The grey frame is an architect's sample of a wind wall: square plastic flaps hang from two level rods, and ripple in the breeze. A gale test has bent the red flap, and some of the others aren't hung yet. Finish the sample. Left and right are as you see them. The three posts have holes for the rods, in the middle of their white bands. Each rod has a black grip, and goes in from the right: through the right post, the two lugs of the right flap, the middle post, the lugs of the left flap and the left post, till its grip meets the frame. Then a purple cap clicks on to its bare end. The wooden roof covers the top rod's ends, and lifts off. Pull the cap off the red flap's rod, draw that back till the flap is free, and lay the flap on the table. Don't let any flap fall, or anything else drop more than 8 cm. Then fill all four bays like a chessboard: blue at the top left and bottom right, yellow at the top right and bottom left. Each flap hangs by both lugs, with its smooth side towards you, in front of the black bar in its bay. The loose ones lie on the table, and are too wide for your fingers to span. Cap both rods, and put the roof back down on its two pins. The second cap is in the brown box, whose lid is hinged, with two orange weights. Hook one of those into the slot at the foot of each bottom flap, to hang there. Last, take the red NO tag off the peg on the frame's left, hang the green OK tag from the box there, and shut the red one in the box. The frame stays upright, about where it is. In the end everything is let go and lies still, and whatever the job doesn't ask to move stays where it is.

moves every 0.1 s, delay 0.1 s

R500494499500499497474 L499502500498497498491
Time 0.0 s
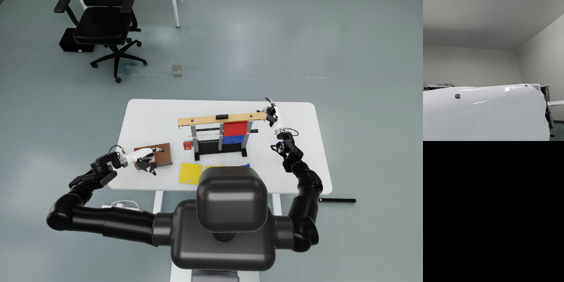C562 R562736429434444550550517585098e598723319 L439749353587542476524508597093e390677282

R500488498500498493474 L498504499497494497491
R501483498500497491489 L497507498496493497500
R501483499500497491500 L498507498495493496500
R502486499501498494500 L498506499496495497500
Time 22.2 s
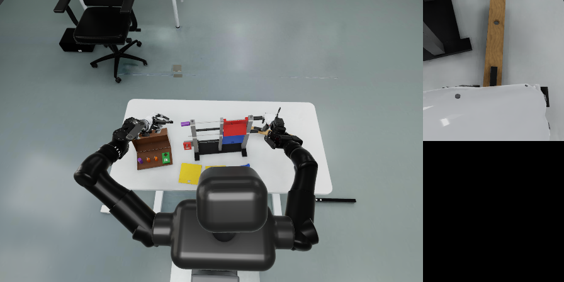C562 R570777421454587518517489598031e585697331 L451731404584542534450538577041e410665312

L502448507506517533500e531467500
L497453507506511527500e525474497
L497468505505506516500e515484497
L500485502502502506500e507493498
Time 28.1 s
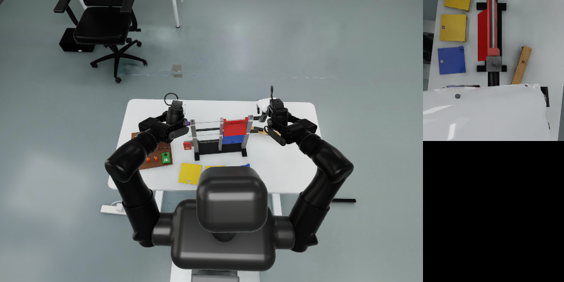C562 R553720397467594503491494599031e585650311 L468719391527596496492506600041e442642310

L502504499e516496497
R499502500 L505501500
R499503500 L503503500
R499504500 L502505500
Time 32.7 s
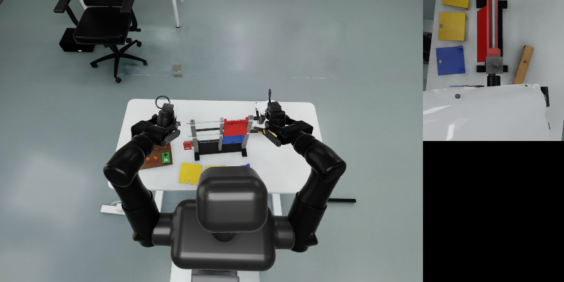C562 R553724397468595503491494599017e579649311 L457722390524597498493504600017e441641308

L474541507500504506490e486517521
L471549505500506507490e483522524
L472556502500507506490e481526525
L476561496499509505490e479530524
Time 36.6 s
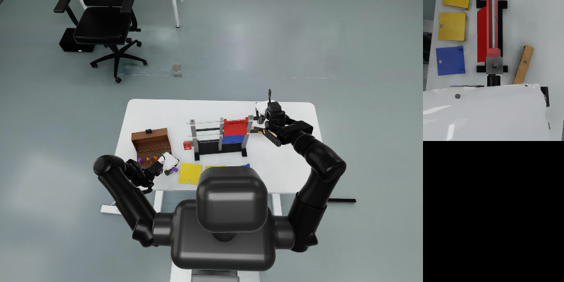C562 R553724397468595503491494599017e579649311 L448793364523596487549500587030e410685322

L497484500
L498484501
L499485501
L499492501
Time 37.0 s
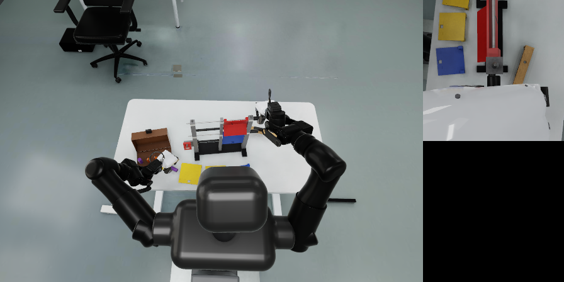C562 R553724397468595503491494599017e579649311 L447787364523596487549500587031e407682319

L500497501
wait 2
Le500499500
L502500500499499499500e501499500
L504500499498498498500e501500501
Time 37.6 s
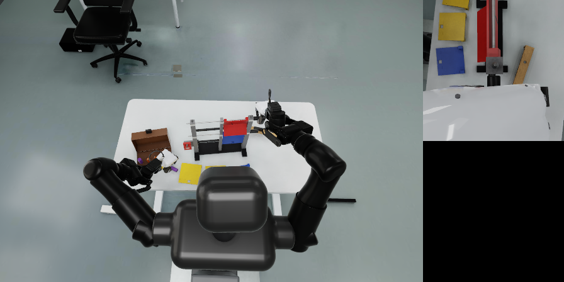C562 R553724397468595503491494599017e579649311 L447786364524596487549500587031e407681318

L508500499497498497500e502500502
L511500499496497496500e502501503
L513500500496496494500e503502503
L515500499496495493500e503502504
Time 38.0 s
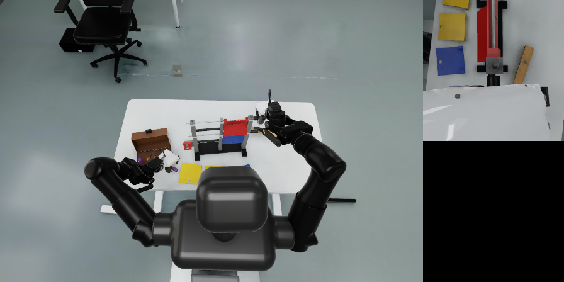C562 R553724397468595503491494599017e579649311 L451786363530594484545501589031e408681319

L518500499495494493500e504503504
L521499498493494491500e505503505
L523499496492494490500e505503505
L525497499493493489500e505503506
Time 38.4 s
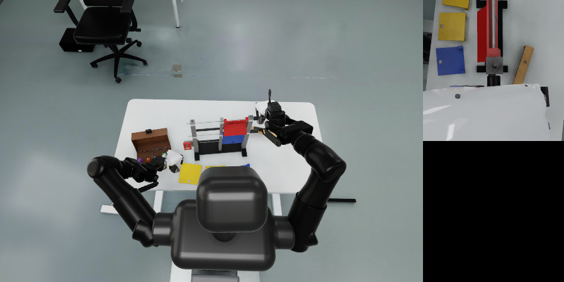C562 R553724397468595503491494599017e579649311 L460785363545587479535504593031e409682321

L528496498492492488500e506504506
L531494498492492487500e506504506
L533493498492492487500e507505506
L534491499491491486500e507505507
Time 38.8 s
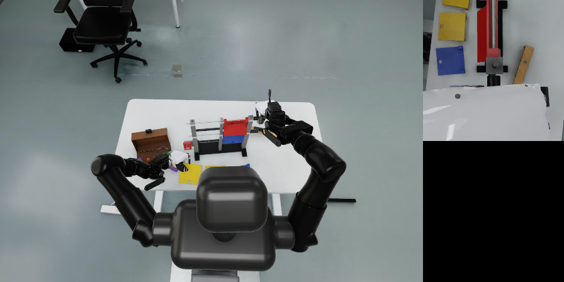C562 R553724397468595503491494599017e579649311 L470783363561576477526509596031e411683323

L536489500490490484500e508505507
L537487501490490484500e508506507
L538485501490490484500e508506507
L537484502490490483500e508506507
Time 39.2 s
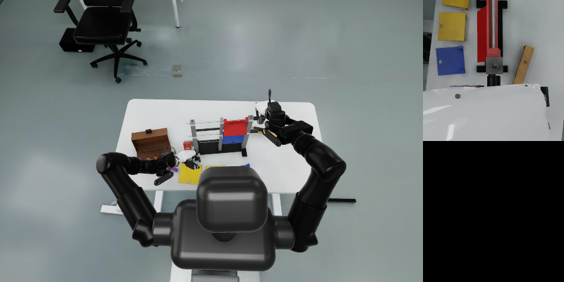C562 R553724397468595503491494599017e579649311 L487777363582553479512520597031e415685326

L537482503490490482500e509506507
L536480505490489482500e509506506
L535479506489489482500e509506506
L533478507489488482500e509507506
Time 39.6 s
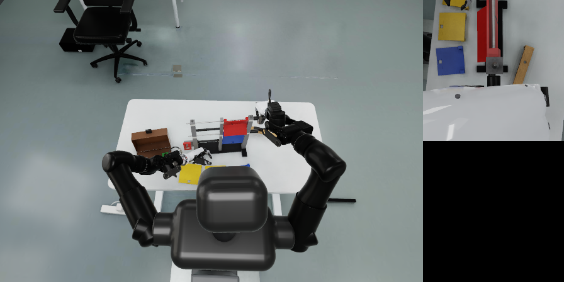C562 R553724397468595503491494599017e579649311 L502768366596526488503532595031e418688328

L531477508489488483500e509507506
L529478508489488483500e509507506
L526479510489488483500e510507505
L523480511489488484500e510507505
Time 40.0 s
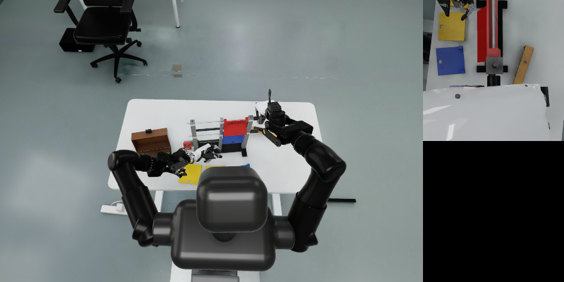C562 R553724397468595503491494599017e579649311 L514758370600499505496548588031e421690330

L521481511488488484500e509507505
L519482511488488485500e509507505
L516484511488488486500e509507504
L513487511488487487500e509506504
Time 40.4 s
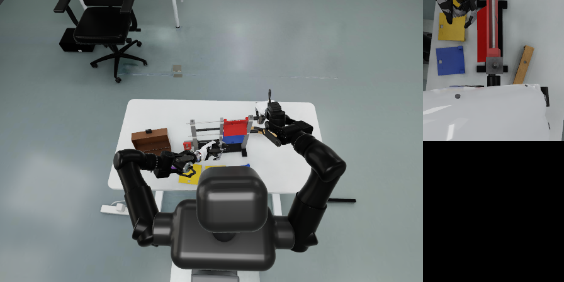C562 R553724397468595503491494599017e579649311 L521750376595479525493563577031e425693332

L511490511489488488500e509506504
L510491509489489489500e509506503
L508493509489489489500e508506503
L507496508489489490500e508506503
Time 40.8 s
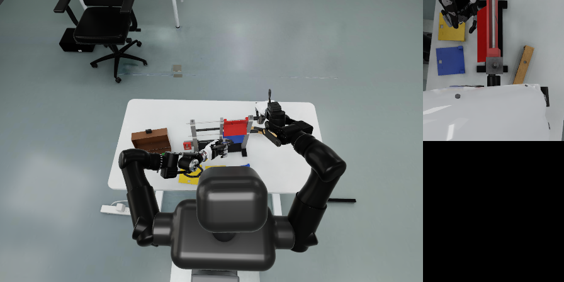C562 R553724397468595503491494599017e579649311 L524746380585471543492575566031e428694333

L506498506489490491500e507506502
L505499505490491493500e506505502
L503500504490492494500e506504502
L503501503491493494500e505504501
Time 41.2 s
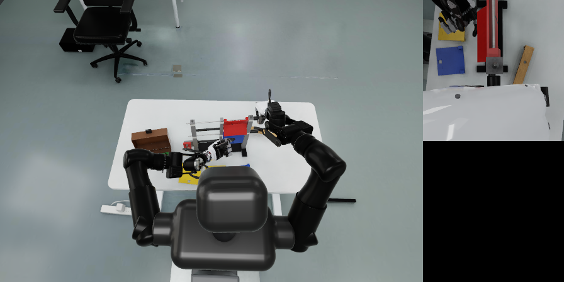C562 R553724397468595503491494599017e579649311 L526745382574469560494585552031e430696334

L502502503492494495500e505504501
L502502502493494496500e505503501
L502501502494495497500e504503501
L502502500496497498500e503503501
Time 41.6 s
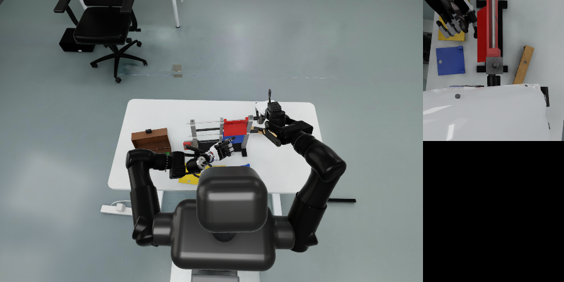C562 R553724397468595503491494599017e579649311 L527745383566471570496591542031e432698335

L501503500497497498500e502502500
L500502500e502501500
Le500500500
hold
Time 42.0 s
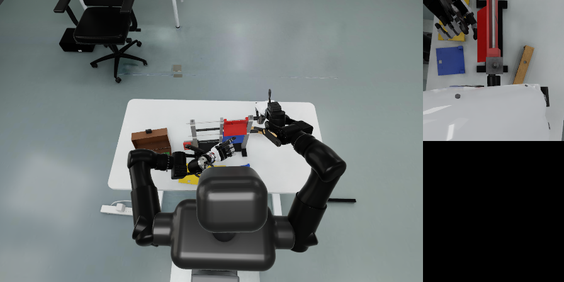C562 R553724397468595503491494599017e579649311 L528746383563472573497592538031e433698335

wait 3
L500496506
L500493510
L500490511
L499491506
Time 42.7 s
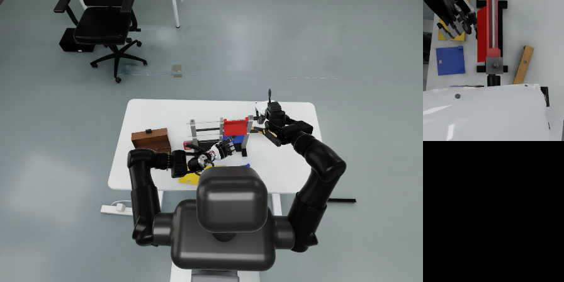C562 R553724397468595503491494599017e579649311 L528745385563473573497593538031e433697335

L500491501
L500493497500500500493e501490500
L501495496500501500493e502490501
L501495497
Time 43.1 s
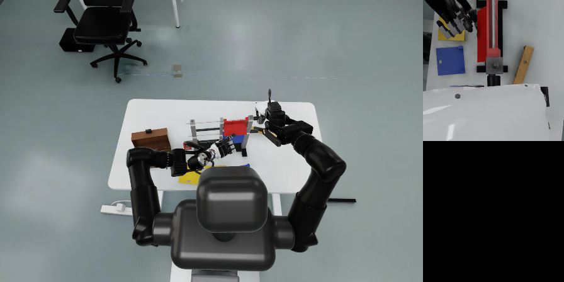C562 R553724397468595503491494599017e579649311 L527743386562473573496593537031e433695335

L501496497
L500497496
L500497496500500500494
L501496496500500500494
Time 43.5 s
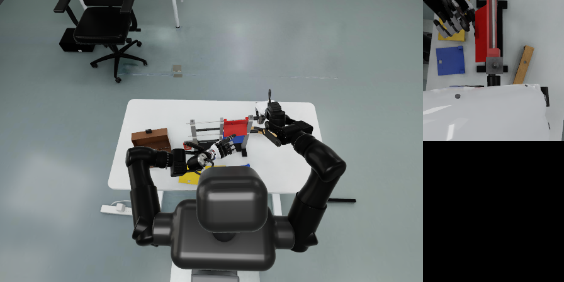C562 R553724397468595503491494599017e579649311 L527742384563473573497593538028e433693335

L501496496
L501496496e503492500
L500497497e503491500
L502495498501500500479
